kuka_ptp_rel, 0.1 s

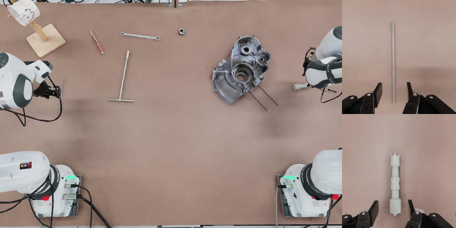R joints -12 6 3 -147 -25 155 95, 452 -609 82, 2 -19 -98, -99 -17 1, 54. L joints 8 -10 -1 -166 2 163 4, 367 578 94, 11 2 -99, 4 -100 -1, 46. Camera -59 15 1046, 33 2 -94, 0 -100 -2

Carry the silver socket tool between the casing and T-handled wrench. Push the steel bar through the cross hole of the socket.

R: PTP_REL {A1 -0.11, A2 -0.07, A3 0.10, A4 -0.07, A5 -0.08, A6 0.02, A7 0.07}
R: GRIP(54.3)
L: PTP_REL {A1 0.05, A2 0.02, A3 -0.07, A4 0.01, A5 -0.03, A6 0.02, A7 0.01}
L: GRIP(45.6)
